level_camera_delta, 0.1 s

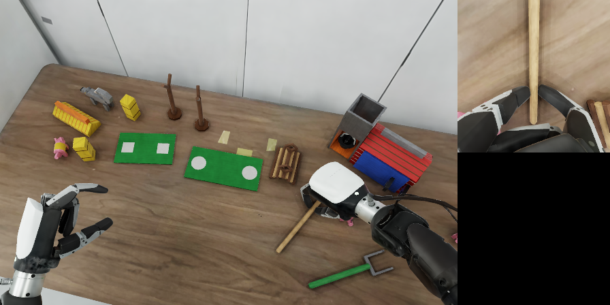R 203 758 262, 0 100 0, -74 0 67, 9, tips -6 142 175, -4 170 170, -12 129 110, -34 125 105, -51 127 109. L -222 567 197, 92 25 31, -2 -74 67, 50, tips 56 120 171, 51 191 164, 41 132 105, 62 129 97, 78 128 96. Camera 764, 0 88 48, 100 0 0

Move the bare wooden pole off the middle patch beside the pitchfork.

R501499499500500500527t499494502i499504502 L500500500500500500499t500499500i500501500m500500500r500500500l500500500
